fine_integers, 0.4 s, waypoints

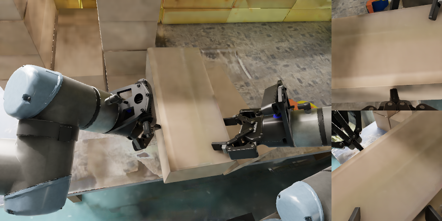R 271 -245 260, 37 64 -67, 71 -66 -23, 88. L 320 -97 254, 8 -66 -75, -99 6 -16, 0. Camera 85 7 754, 47 -24 -85, -25 -96 13
27051,-24497,25978,-23200,-8771,-8561,8760,32045,-9734,25406,17286,-19539,8130,0

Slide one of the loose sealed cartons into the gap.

27323,-18534,25943,-23084,-8756,-8655,8760,32272,-3964,25357,17115,-19623,8407,3
